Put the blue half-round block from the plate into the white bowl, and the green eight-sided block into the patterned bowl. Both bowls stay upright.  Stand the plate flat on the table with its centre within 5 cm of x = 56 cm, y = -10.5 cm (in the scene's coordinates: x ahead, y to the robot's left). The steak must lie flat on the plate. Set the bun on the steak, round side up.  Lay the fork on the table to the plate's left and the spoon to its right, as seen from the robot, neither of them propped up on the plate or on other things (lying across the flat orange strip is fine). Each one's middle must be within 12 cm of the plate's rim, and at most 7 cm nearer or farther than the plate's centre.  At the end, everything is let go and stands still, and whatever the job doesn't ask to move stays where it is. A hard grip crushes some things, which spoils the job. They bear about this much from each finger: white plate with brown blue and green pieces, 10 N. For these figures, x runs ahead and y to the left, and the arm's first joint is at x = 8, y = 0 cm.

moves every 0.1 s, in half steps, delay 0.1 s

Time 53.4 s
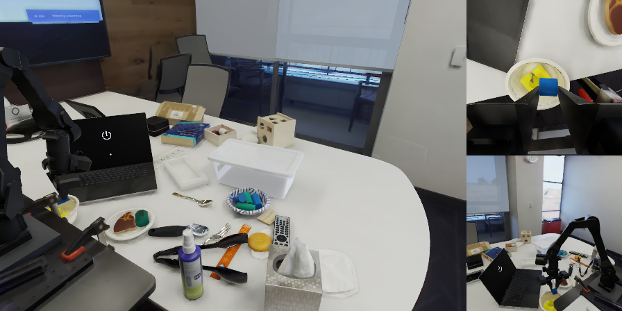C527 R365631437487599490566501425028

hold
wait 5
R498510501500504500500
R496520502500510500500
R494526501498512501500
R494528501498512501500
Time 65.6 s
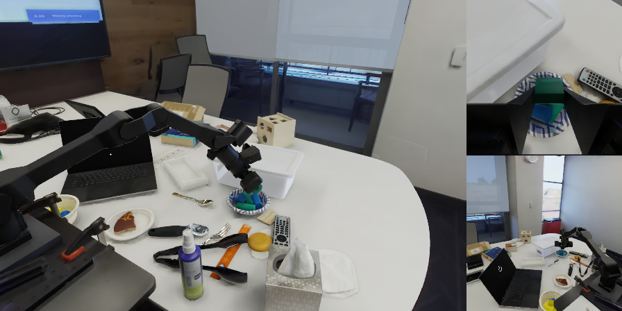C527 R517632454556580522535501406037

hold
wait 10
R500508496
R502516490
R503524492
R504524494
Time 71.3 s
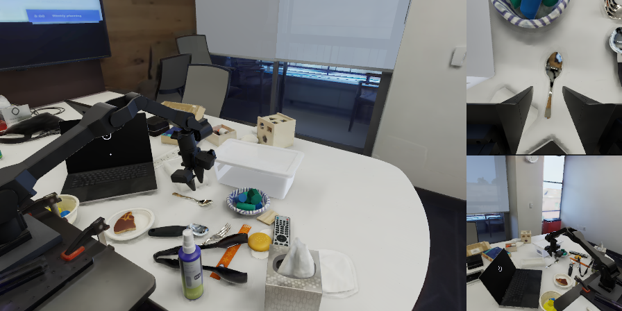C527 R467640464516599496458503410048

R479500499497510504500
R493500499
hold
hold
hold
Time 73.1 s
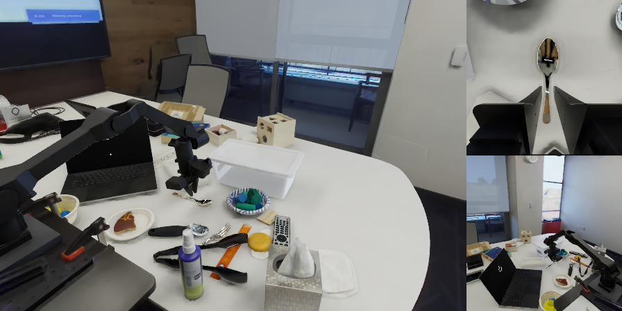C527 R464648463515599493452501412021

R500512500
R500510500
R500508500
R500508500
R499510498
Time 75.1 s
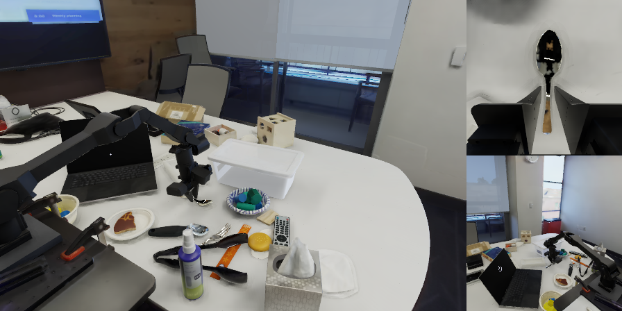C527 R464654463514599493452500412020

R498500501500500500489
R500500500500500500493
R501498502500500500495
R500500500500500500495
R500492500502500499495
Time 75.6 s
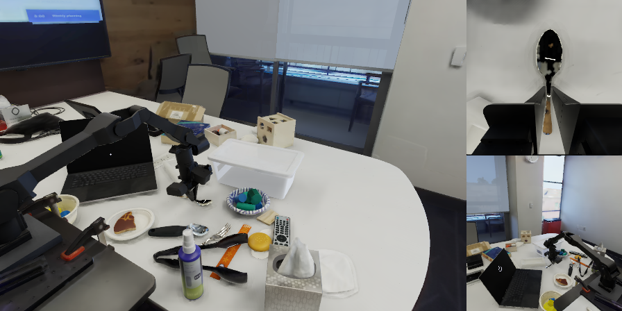C527 R464654463514599492452500412008

R499486498500500500495
R500480500500500500504
R501476502
R500478500
R500478500
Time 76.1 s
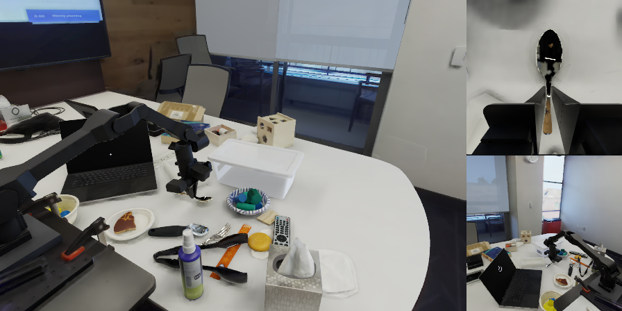C527 R464650463515599493452501412008

R500486500
R499496498
hold
hold
hold
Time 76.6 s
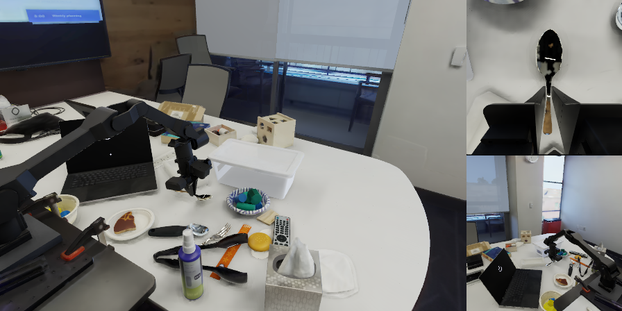C527 R464648463515599493452501412008

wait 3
R505498497500488500500
R510496493500474500500
R514496488500464500500
R516498488499462498500
R514496488499460498500
R516496488497460499500
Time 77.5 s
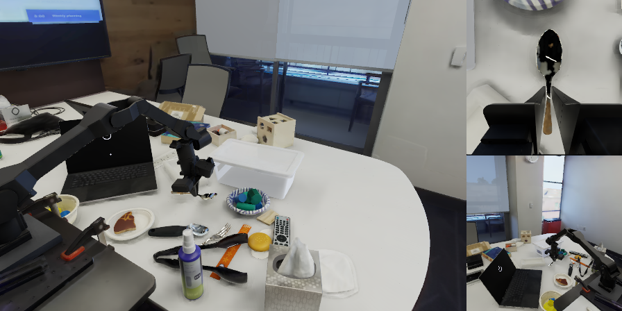C527 R467647461516599497478501402008

R514498488498460501500
R515496490500462500500
R515496490499462498500
R516496488499460498500
R516496488499460498500
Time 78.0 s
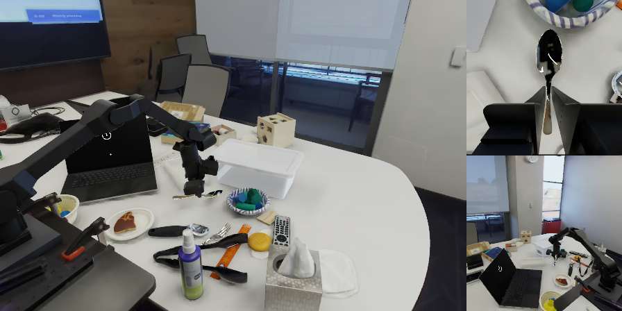C527 R470646459516599502509500400008

R514496488499460498500
R514496488499460498500
R514496488498460501500
R514498488498460501500
R516498488499462498500
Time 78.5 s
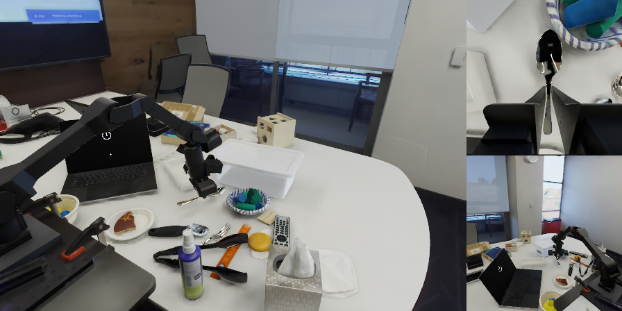C527 R474645456514599507542500409008

R515496490499460498500
R516496488500460500500
R514496488500460500500
R516496488499460498500
R516496488499462498500
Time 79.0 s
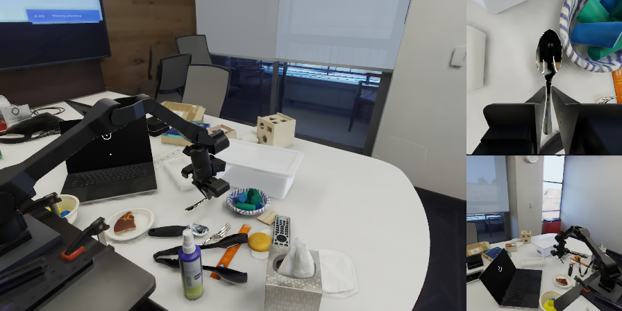C527 R478644453511599511570501429008

R514496488499462498500
R514496488497460499500
R516496488497460499500
R517496489500460500500
R516496488500460500500
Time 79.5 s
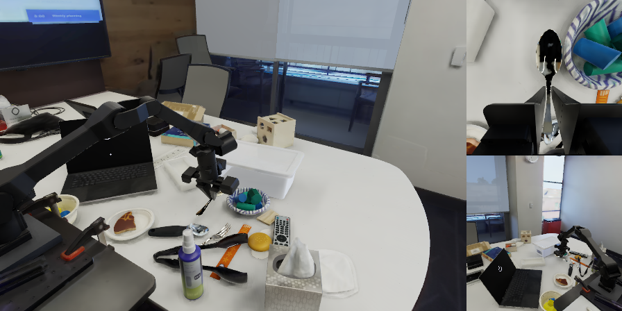C527 R481643450506599514592501460008

R513500489499460498500
R513502489499460498500
R512508492499470498500
R510514493500480500500
R507522496500492500500
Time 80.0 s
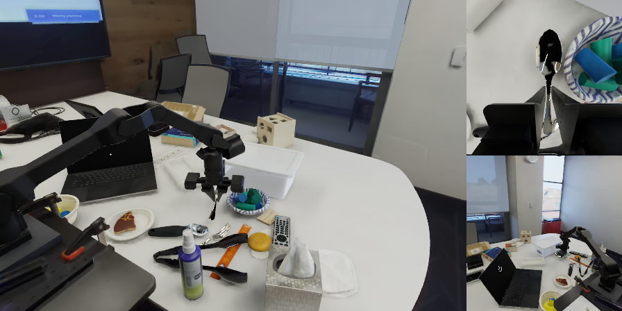C527 R484644448502599515599500487008

R503526501
R500530500
R500530500
R500518500
R503514501
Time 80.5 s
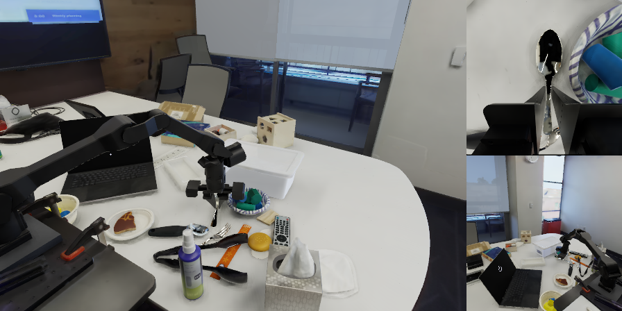C527 R484651447501599515599501489008

R503516501
R502516499
R498510501
R498506501498500501514
R500504500498500501511
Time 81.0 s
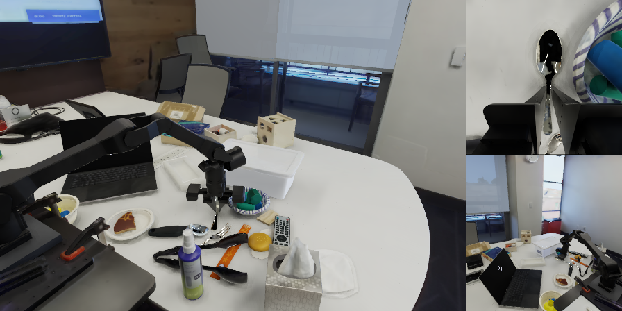C527 R484654447501599515599501489009

R502500499500500500507
hold
R499494498
R497486499
R499480498
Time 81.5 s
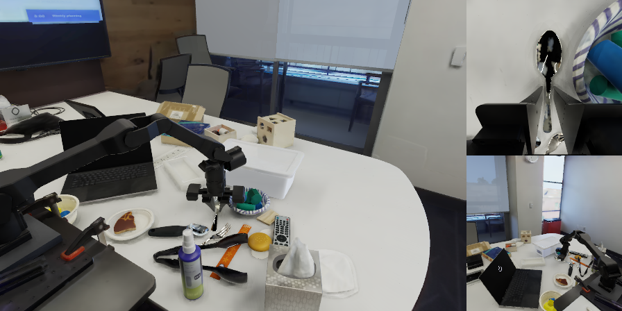C527 R484653447501599515599501489016

R500478500
R500478500500500500505
R500478500500500500505
R500478500500500500512
R498476501500500500510
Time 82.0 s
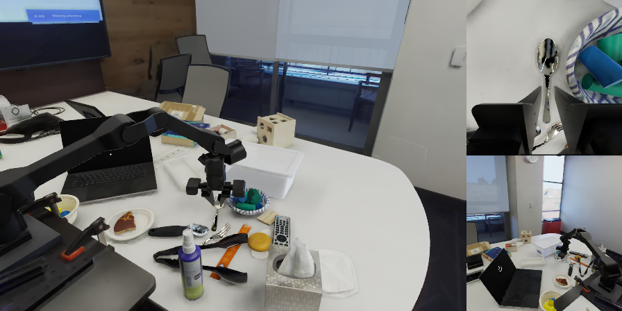C527 R484648447501599515599501489022

R497486499500500500506
R499496498
hold
hold
hold
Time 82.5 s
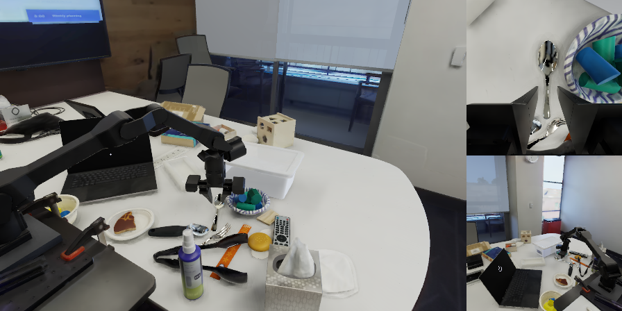C527 R484645447501599515599501489031

R497500499
R490498503
R480498505499502503500
R470498506499506503500
R459496507497508504500
R447496506497508504500
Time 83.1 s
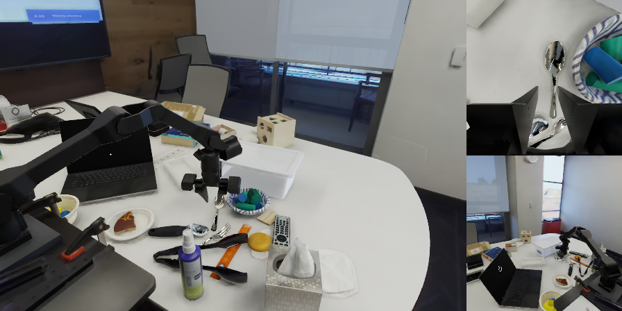C527 R479645448500599514599502486031

R441492507497508504500
R432496503496510502500
R425496497495512503500
R415494491495512503500
R408494486496512504500
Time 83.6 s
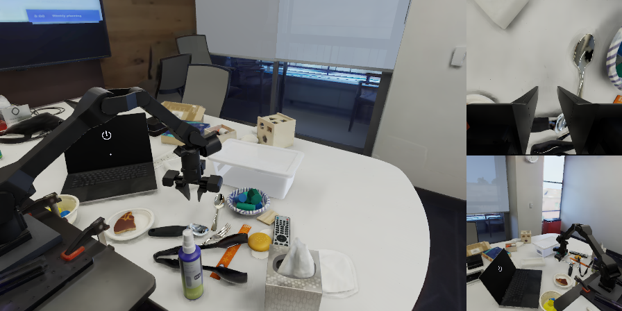C527 R463643448499599511598503478031

R408496477495512503500
R405494471496512502500
R404494465496512502500
R404496456495514503500
R408498450494514501500
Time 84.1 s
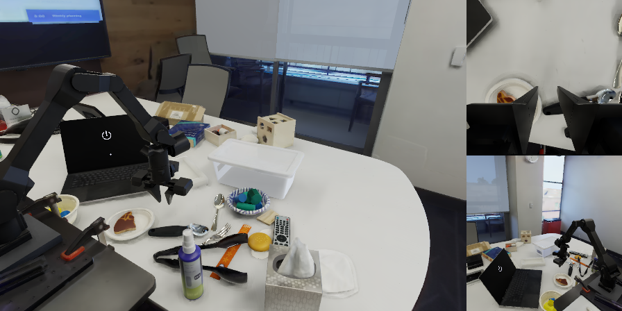C527 R440641441498600507595504468031

R411498446496512500500
R417498445496510500500
R424498446496510500500
R433500446496510500500
R441500449497508499500
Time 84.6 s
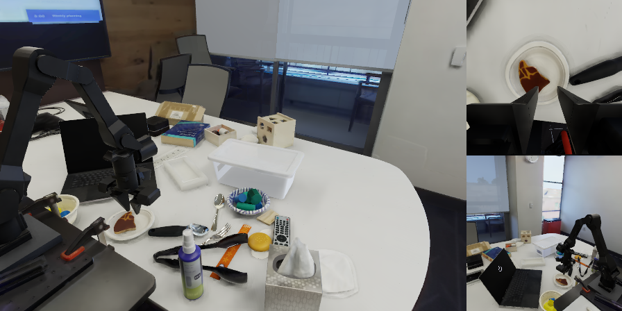C527 R417640426499600502591502458031

R451500455497508499500
R461502461497506499500
R473500473
R485500483
R495500494
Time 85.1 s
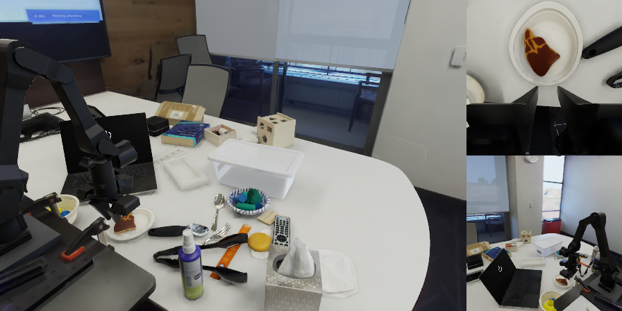C527 R409639418499600500589501454031

hold
hold
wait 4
R499506498500502500514
R496514497500502500514
R495520494500502500523
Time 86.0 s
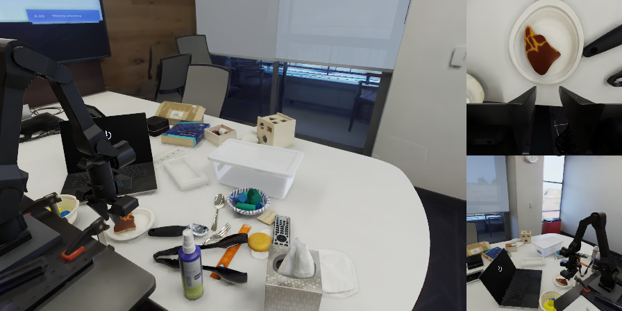C527 R409640417500600501589501454042

R494520492500500500512
R495520494500500500522
R496518493500500500511
R497512495498500501508
R496512496
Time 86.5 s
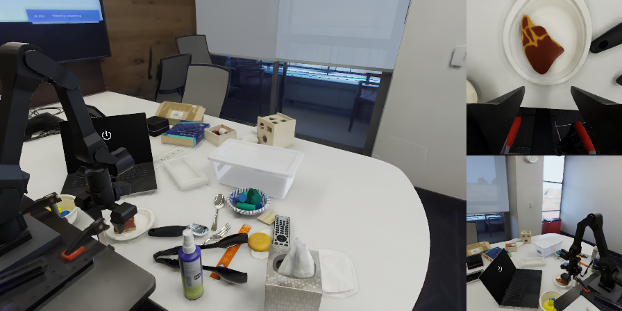C527 R408645416500600501588501453075

R496514497
R498514496
R498512496
R497512495
R498510496
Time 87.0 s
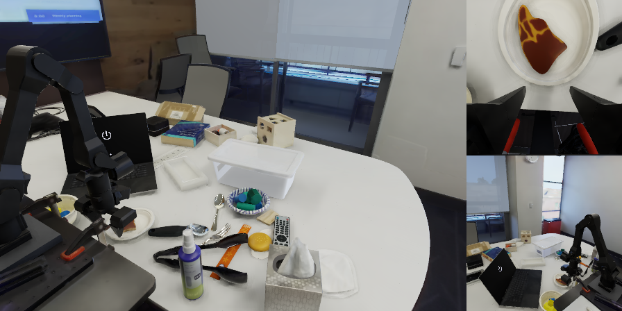C527 R407648415500600500589501453073

R497510495
R498510496
R498510496
R500508500
R498508496
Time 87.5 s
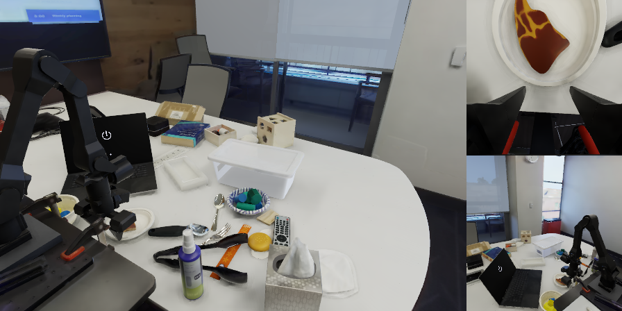C527 R406650414500600500588501453073

R498508496
R497510495
R498508496
R498506496
R499506498
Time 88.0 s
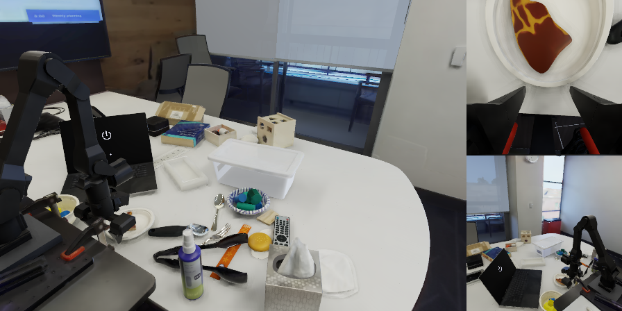C527 R406652413500600500588501453073

R498508496
R499506498
hold
hold
hold
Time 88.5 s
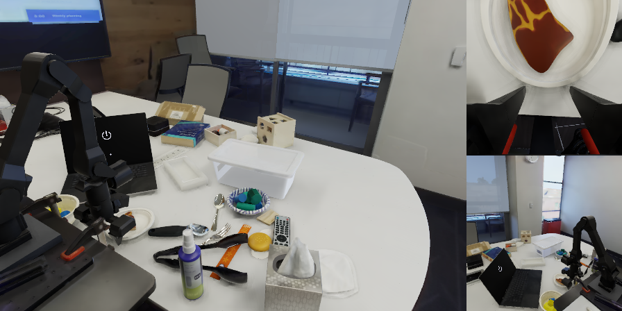C527 R406653413500600500588501453073

hold
R503500510
R507500519500502500500
R511500526500506500500
R511500526500510500500
R506500517500506500500
R506500517500506500500
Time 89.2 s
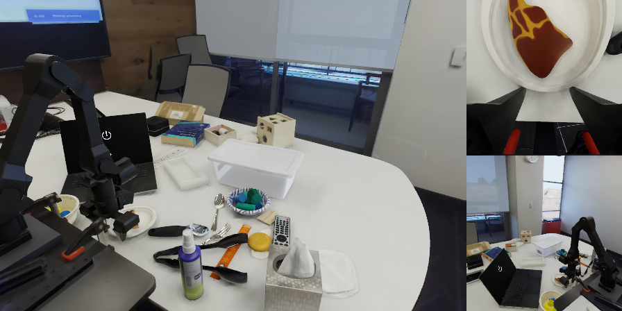C527 R408653418500600500586501449073

R507498523500508500500
R506498517500506500500
R504500518501508502500
R506500521500510500500
R510498529502512499500
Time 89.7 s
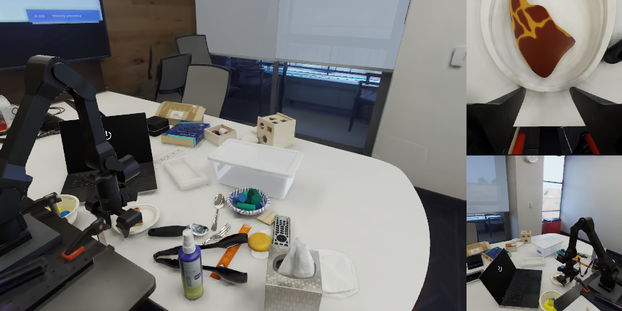C527 R410653423500600500583500444073

R510500529500512500500
R505500515500508500500
R505500515500508500500
R507500519501512502500
R507500519500508500500
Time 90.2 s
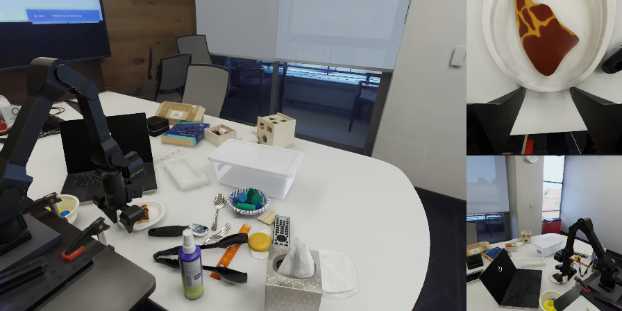C527 R412653427500600500578500438073

R507500519500510500500
R511500521500512500500
R512498528500516500500
R512498528500516500500
R505500515500510500500
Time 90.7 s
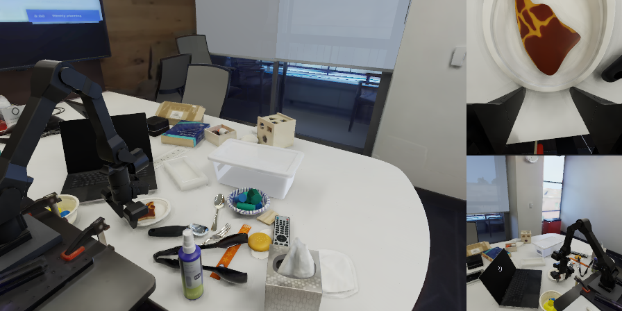C527 R414653433500600500571500430073

R507500514501512502500
R509500522501516502500
R512498528500518500500
R513498527500518500500
R515500526500520500500
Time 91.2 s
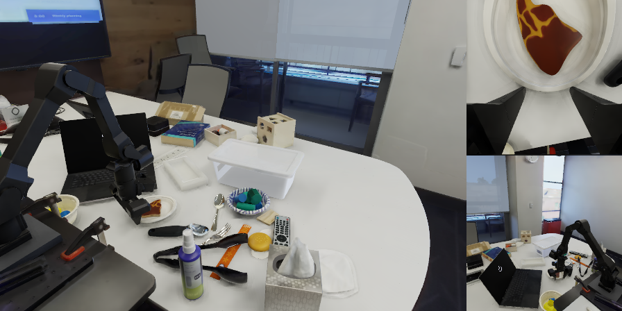C527 R416653438500600500562500421073

R515500526500522500500
R507500514500514500500
R509500513501512502500
R514500520501516502500
R513498518502512499500
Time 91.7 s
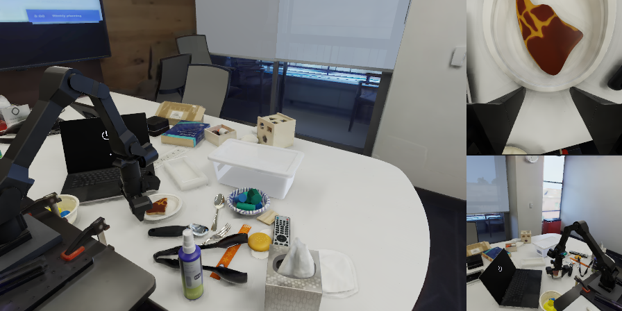C527 R420653443500600500550500414073

R510498515502512499500
R513500518500516500500
R519500524500520500500
R521500521500522500500
R521500519501520502500
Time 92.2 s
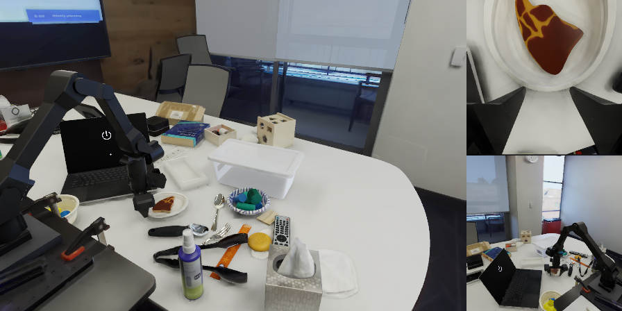C527 R423653448500600501537501407073

R523498520500520500500
R522500518500520500500
R525498519500522500500
R514500511501514502500
R513500509501512502500
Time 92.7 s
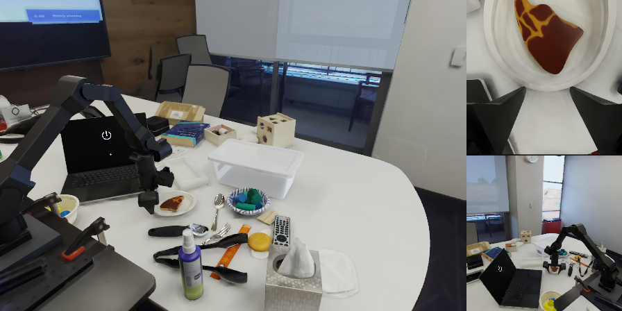C527 R429653453500600500519500402073

R519500511500516500500
R525500514500518500500
R529498514502520499500
R517500507500512500500
R518500504500512500500
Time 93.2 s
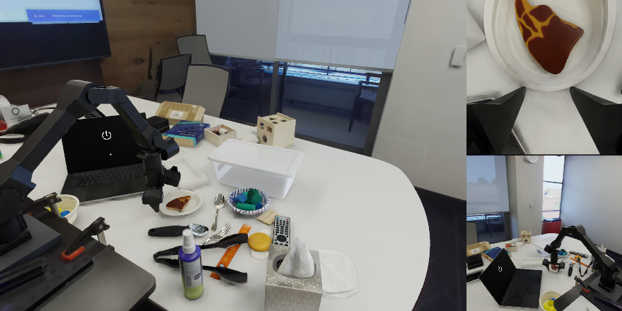C527 R434653455500600501508501400073

R523500506500516500500
R526500507500516500500
R527500505500516500500
R515500504500508500500
R513500503500506500500
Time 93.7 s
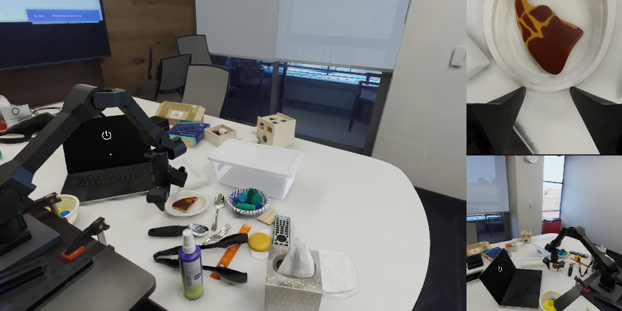C527 R440653456501600500496500400073

R513500503500506500500
R502494504
R487488502
R487480500
R493474499
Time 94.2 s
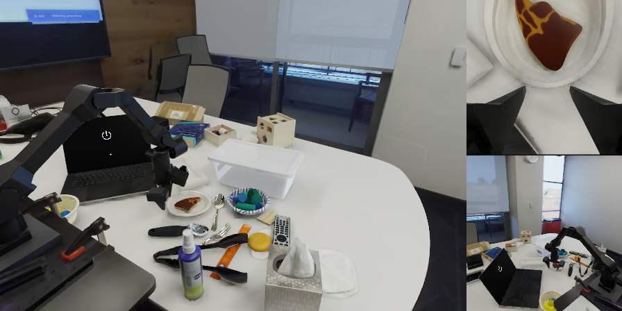C527 R439651457501600500493500400073

R500474500501500502494
R500478500501500502494
R501478497500500500488
R502476499502500499488
R499486498500502500488
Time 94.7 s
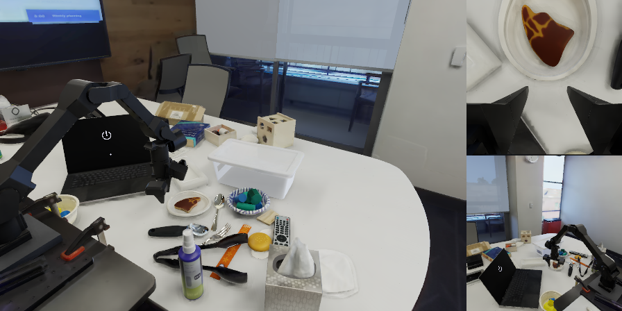C527 R440646457500600500493501400055

R498496501500500500496
R501500502500500500494
hold
R500500500500500500507
hold
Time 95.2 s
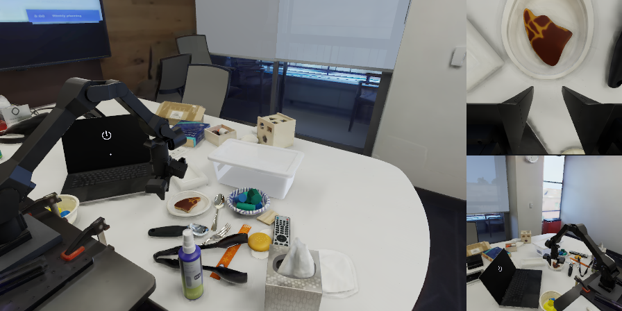C527 R440644457500600501493501400046

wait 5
R504500498
R512498492500496500500
R521496488500490500500
R533496477499486498500
R543492470499484498500
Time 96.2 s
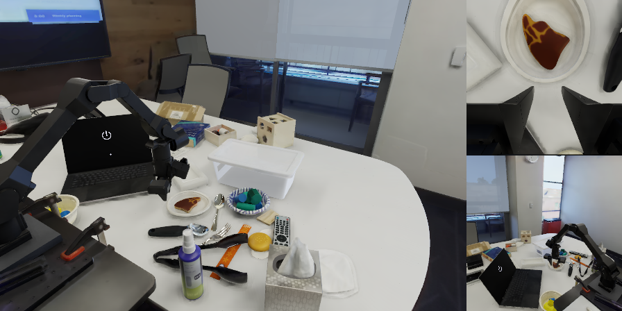C527 R442644455500600500497500400045

R547492463500480500500
R554490455499476498500
R557490449499472498500
R559490444499472498500
R561488438499470498500
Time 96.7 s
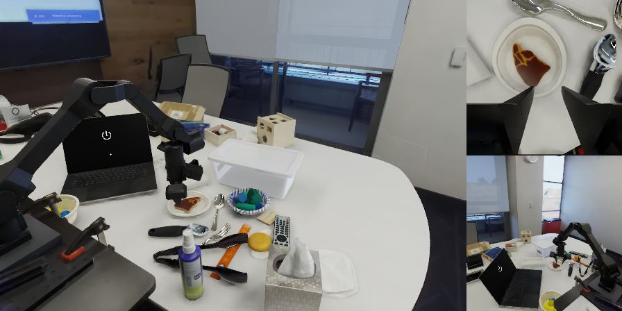C527 R456642443500600500519500402045

R557488436499470498500
R556490432497470499500
R553488431498470501500
R548488431500470500500
R545490433499472498500
